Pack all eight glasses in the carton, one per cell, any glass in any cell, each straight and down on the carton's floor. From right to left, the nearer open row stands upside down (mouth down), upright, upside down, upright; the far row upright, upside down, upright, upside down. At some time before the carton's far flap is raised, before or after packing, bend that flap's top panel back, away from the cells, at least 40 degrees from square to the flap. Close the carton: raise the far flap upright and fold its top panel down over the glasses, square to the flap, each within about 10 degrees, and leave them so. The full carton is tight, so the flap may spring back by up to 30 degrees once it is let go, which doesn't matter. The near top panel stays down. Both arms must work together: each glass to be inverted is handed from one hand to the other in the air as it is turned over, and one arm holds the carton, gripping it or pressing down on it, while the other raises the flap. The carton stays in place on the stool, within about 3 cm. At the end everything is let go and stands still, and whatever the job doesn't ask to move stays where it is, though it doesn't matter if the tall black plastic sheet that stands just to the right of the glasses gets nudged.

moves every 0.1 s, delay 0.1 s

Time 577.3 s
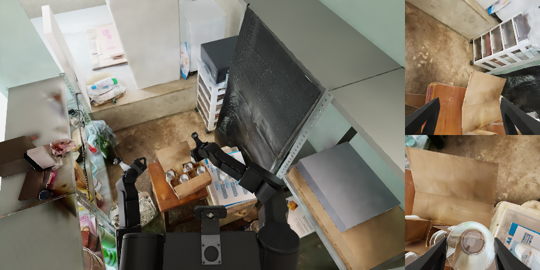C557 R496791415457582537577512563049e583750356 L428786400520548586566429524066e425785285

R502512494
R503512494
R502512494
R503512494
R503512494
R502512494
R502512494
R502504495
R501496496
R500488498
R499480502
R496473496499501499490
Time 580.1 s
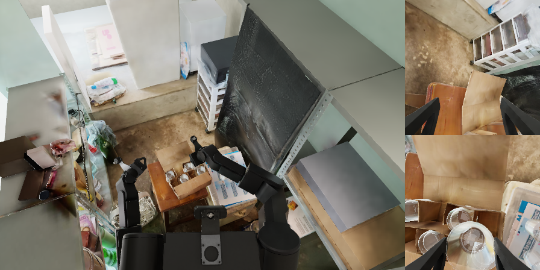C557 R497789406463589528580516558049e583749357 L428786400520548586566429524066e425785285

R497486509
R497492504
R499497502
R499497502
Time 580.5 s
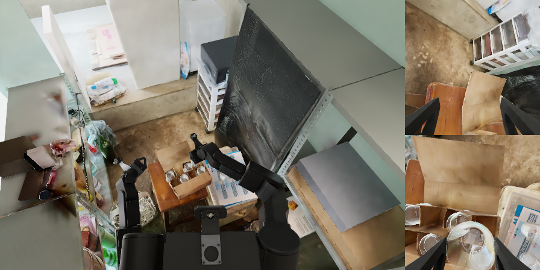C557 R497786408462588530580515558049e583747358 L428786400520548586566429524066e425785285

R499497501
R500498501
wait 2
R500501503498500499490
R502504506497501499490
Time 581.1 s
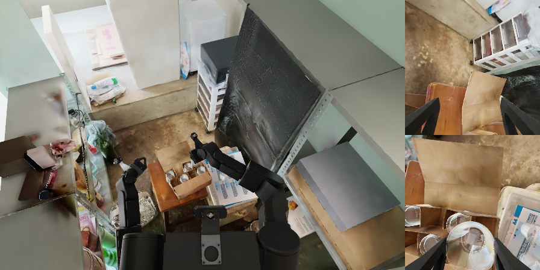C557 R497785408462588530581515557049e583747358 L428786400520548586566429524066e425785285

R504506510497502499490
R501507509496502499490
R498506506497501499490
R495503504
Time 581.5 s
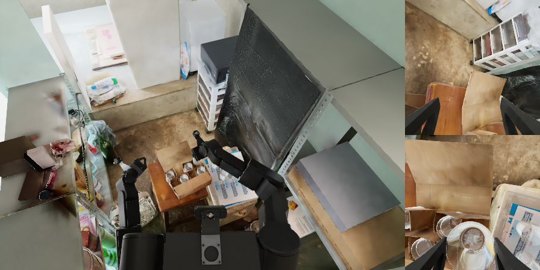C557 R499788412465589528583516554049e582746359 L428786400520548586566429524066e425785285

R495503502
R496505501
R496504500
R495503500
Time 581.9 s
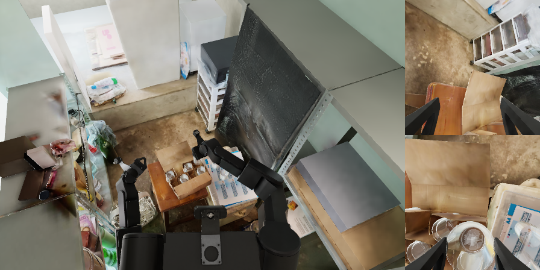C557 R500789414466590527583516554049e582746359 L428786400520548586566429524066e425785285

R494503501
R494503502
R494502502
R494501501
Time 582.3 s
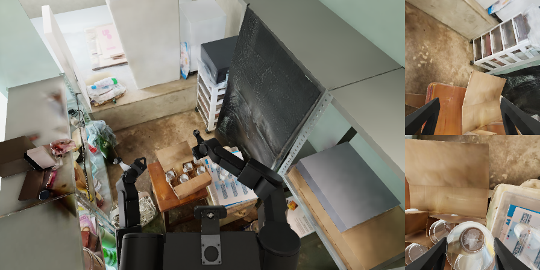C557 R500790415465590526583516554049e581746359 L428786400520548586566429524066e425785285

R495501501
R495501502
R495502501
R495504500
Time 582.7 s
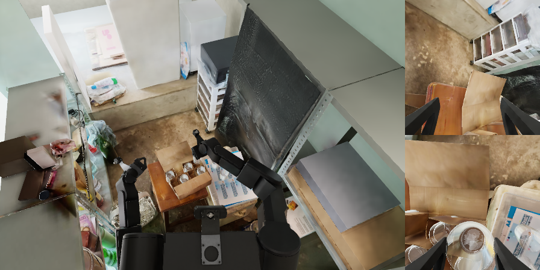C557 R499791415465590526582516554049e580746359 L428786400520548586566429524066e425785285

R496505499
R496508498
R498509496502498500490
R500511494503497501490
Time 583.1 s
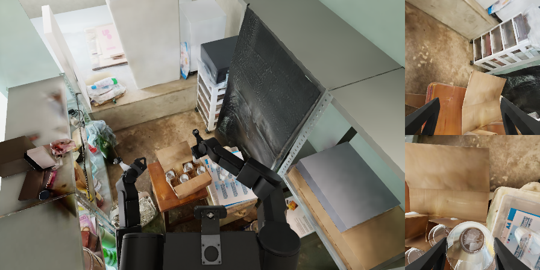C557 R499791416464589527582516555049e580746359 L428786400520548586566429524066e425785285

R502511492502497500490
R503514490502496499490
R505516489504496499490
R506516490502498499490
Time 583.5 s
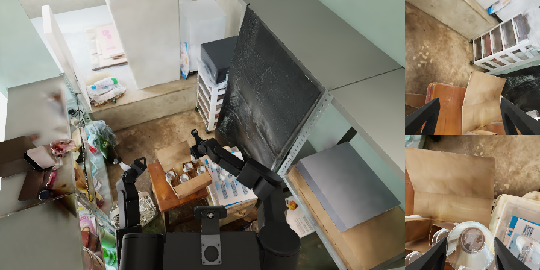C557 R497790417460586531580515559049e580746359 L428786400520548586566429524066e425785285

R505515489
R503513491
R503513491
R503513491
R503513491
R503513491
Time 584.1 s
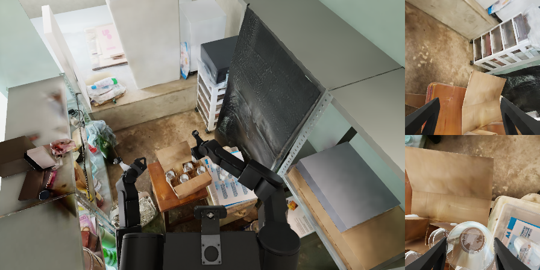C557 R498791416460585533579515560049e582747358 L428786400520548586566429524066e425785285

R502511493
R502511494
R500510494
R500509494
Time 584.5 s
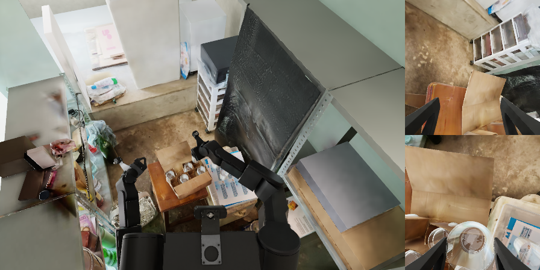C557 R498791416459585533579514560049e583747358 L428786400520548586566429524066e425785285

R500509494
R500509494
R500509494
R500509494
R500509494
R500509494
R500509494
R500509494
R500501495
R500494496
R499486499
R500480502
R496472496499501500490
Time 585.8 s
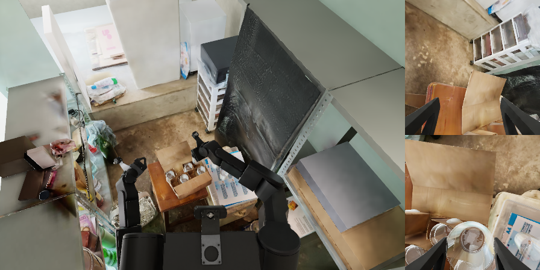C557 R499791414461587530579514560049e583747358 L428786400520548586566429524066e425785285

R492464489498503501490
R488464488499502502490
R487468492501501502490
R488473497501501502490
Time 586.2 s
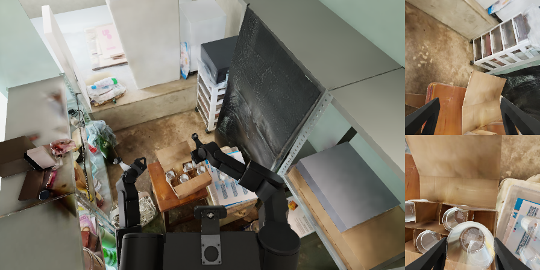C557 R499787407465590525582516555049e583747358 L428786400520548586566429524066e425785285

R489476501
R493481508503500502490
R494484511504500502490e499485509
R495487513504500502490e499485509
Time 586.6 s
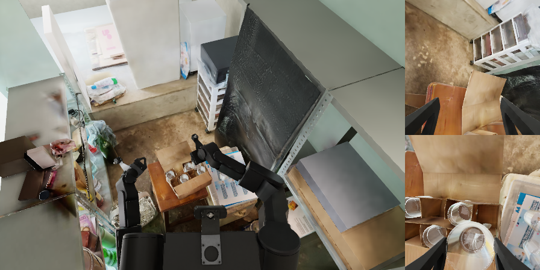C557 R498786405465591524583518554049e583747358 L428786400520548586566429524066e425785285

R498487515504499500490
R499487517503501501490
R500488516502501501490
R498486513502501502490
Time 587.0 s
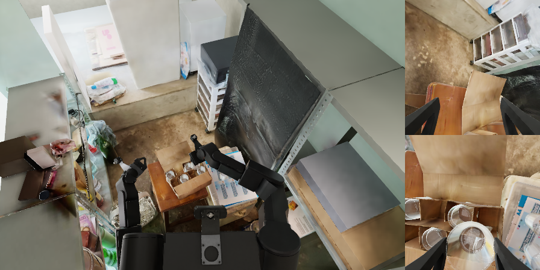C557 R497788405465591524582517555049e582746359 L428786400520548586566429524066e425785285

R497484512503501502490
R496483512503501502490
R497483511503501502490
R496483511503501502490
R496483511503500502490
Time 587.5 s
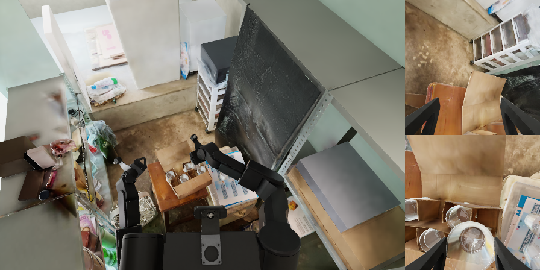C557 R498788406465591524582517555049e582745359 L428786400520548586566429524066e425785285

R497485509
R499490507
R499495503
R500498501
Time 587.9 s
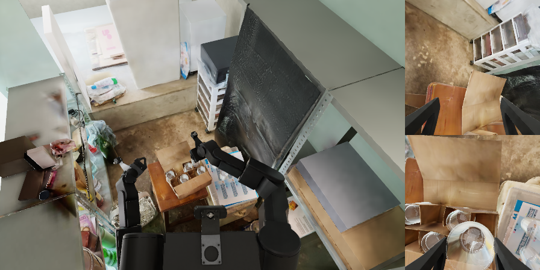C557 R497785408465590526582516555049e582744360 L428786400520548586566429524066e425785285

R500498501
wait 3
R501502502
R501505503501500500490
R502507503501499500490
R502508502501498500490
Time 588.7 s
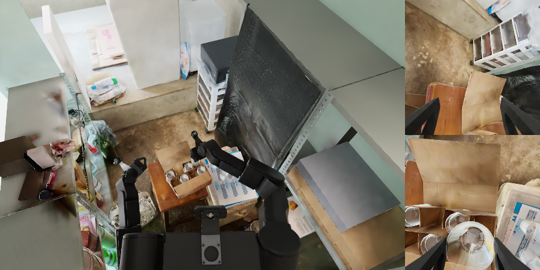C557 R497785410464589527582516556049e582744360 L428786400520548586566429524066e425785285

R503510502
R503512501500499499490
R503512501499498499490
R503513500
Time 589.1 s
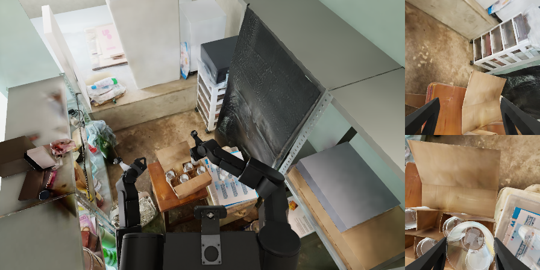C557 R497786411462588528580516558049e582744360 L428786400520548586566429524066e425785285

R503513500
R503511499498500499490
R501511497
R500512498499501498490
